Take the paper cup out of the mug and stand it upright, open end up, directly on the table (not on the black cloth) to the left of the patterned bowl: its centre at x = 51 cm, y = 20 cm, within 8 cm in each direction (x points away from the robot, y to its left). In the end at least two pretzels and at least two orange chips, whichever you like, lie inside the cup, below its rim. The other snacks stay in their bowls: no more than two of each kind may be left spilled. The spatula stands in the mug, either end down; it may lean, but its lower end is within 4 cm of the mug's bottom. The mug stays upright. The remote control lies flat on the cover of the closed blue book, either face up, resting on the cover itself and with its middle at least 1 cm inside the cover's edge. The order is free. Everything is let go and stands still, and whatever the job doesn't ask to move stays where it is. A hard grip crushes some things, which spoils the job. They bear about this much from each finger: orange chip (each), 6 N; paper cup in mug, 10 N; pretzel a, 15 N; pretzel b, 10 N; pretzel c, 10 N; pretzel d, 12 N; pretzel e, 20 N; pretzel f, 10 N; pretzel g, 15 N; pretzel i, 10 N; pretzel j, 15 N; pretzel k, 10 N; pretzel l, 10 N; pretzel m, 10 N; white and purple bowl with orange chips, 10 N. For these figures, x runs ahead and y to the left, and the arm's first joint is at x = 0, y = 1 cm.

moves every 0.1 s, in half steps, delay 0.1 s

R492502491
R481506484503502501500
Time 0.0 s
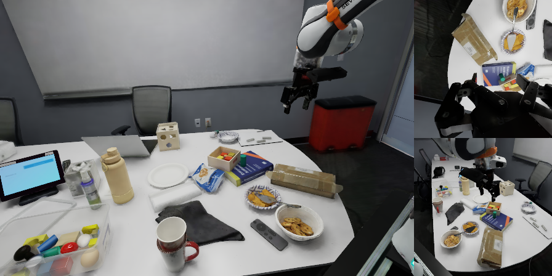C524 R581566440495599512408500462088e625457329

R462512466506506501500
R443516449510510500500
R449514450511510502500
R448510441513510501500
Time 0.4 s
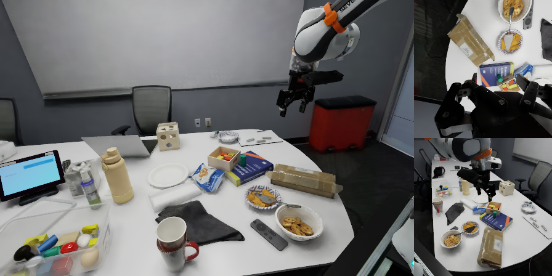C524 R573569435495599513407500464088e625457328

R448508439516510501500
R445508434517512500500
R461506447516510501500
R461506447516510501500
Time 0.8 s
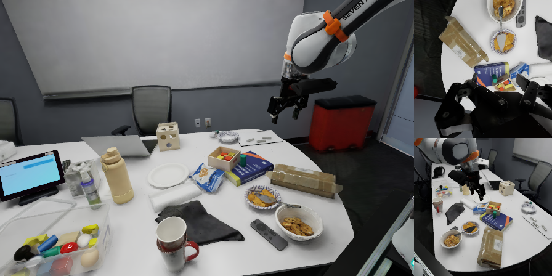C524 R564572427495598518405501468088e624457324

R458508446516512501500
R448510439516512501500
R460506452513510501500
R459506451514510503500
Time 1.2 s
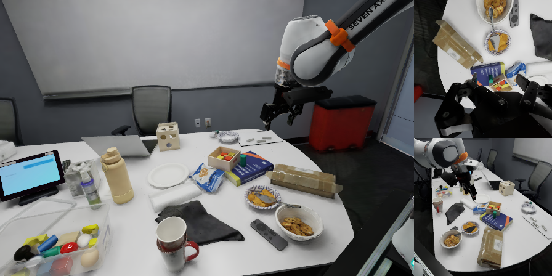C524 R556574419496597523404503473088e624458321

R456508450516510501500
R448510441517512503500
R461508454514510503500
R461508454514510503500
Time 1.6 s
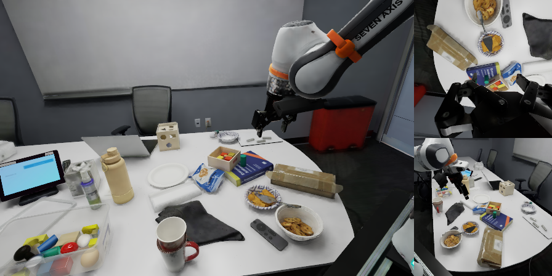C524 R547577411496596528403503477088e622458318

R458508453516510501500
R449510447516512501500
R464508462514510503500
R461510461514510503500
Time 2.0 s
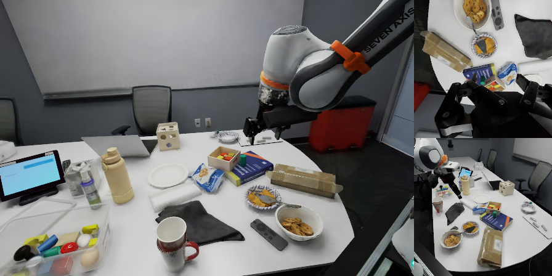C524 R539578402497594533402504481088e620459316

R458512463516512501500
R447516454516512501500
R455512466511510502500
R447512466511510502500
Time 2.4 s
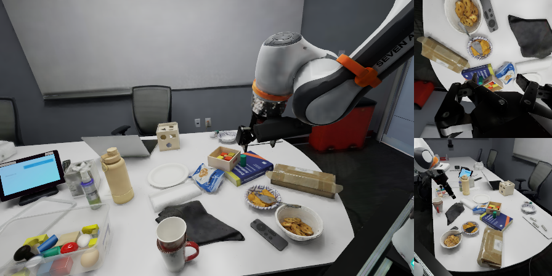C524 R533581395499592539401505486088e617459314

R442512465511510502500
R432516457511512502500
R446514467508510502500
R445514465508512502500
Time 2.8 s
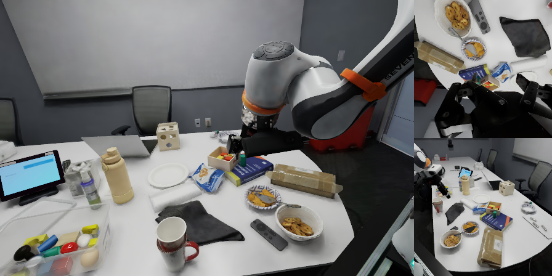C524 R525583387498590544401503489088e613460314

R442514465510512500500
R432516454512514499500
R445512465507512500500
R441512463506512501500
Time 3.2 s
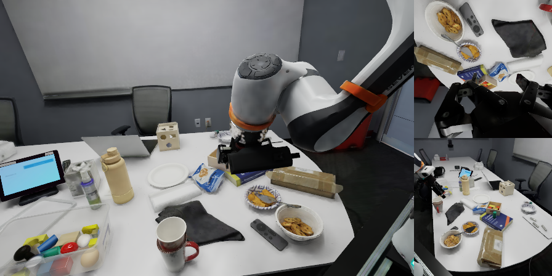C524 R517585380500587549400504494088e608460318

R438514463506512501500
R428518452508514502500
R440514461504512502500
R431516455499512506500
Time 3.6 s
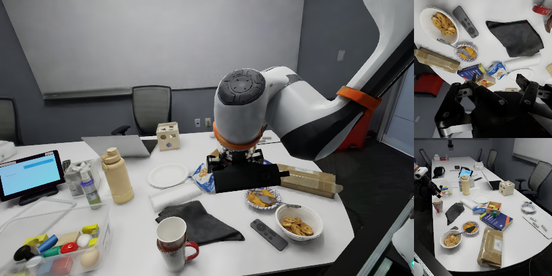C524 R510587373503583556400505498088e602461330

R428520455498514504500
R423524444502514503500
R440526451500512500500
R440530451503512501500
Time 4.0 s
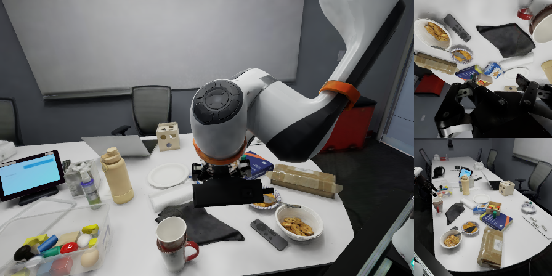C524 R501588366503582558400502502088e594465348

R437528454506514501500
R428526448508514502500
R441522460507512500500
R440522459507512500500
